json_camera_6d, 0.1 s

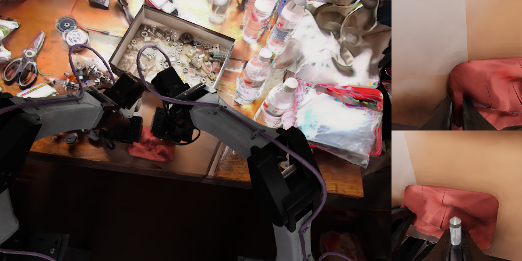R -86 12 856, -38 30 87, 91 28 31, 9. L -177 16 881, 12 28 95, 98 10 -15, 9. Camera 850, 12 -38 -92
{"right": {"position": [-0.086, 0.012, 0.856], "rotation": [0.147, -0.912, 0.382, 0.911, 0.275, 0.306], "gripper": 0.009}, "left": {"position": [-0.177, 0.016, 0.881], "rotation": [0.140, -0.954, 0.265, 0.983, 0.102, -0.152], "gripper": 0.009}}

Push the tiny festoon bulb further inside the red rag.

{"right": {"position": [-0.085, 0.025, 0.873], "rotation": [0.144, -0.902, 0.406, 0.921, 0.272, 0.278], "gripper": 0.006}, "left": {"position": [-0.181, 0.020, 0.884], "rotation": [0.140, -0.950, 0.281, 0.986, 0.108, -0.125], "gripper": 0.006}}
